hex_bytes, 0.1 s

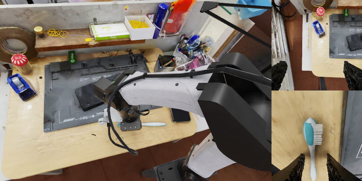R 65 551 176, 25 97 1, -5 1 100, 38. L -334 238 135, -15 87 47, 96 2 27, 94. Camera 565, 11 86 50, 99 -13 0

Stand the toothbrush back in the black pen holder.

80B8037FE7F980C7FC97D800800800800800800000
